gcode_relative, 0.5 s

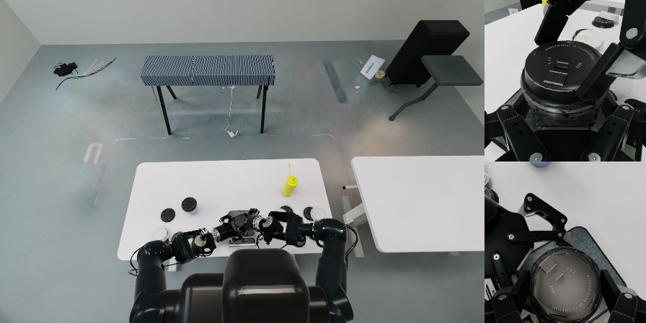R 347 -5 115, 29 49 -82, 86 -51 0, 74. L 345 -6 65, 44 -78 -44, -87 -50 0, 84. Camera 56 4 1252, 49 -1 -87, -2 -100 1

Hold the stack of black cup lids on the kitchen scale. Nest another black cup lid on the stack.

T1 G91 G1 X0.3 Y-1.2 Z-0.2 A-0.1 B-0.1 C0.1 S87.4
T2 G91 G1 X0.0 Y0.0 Z0.0 A0.0 B0.0 C0.0 S78.4
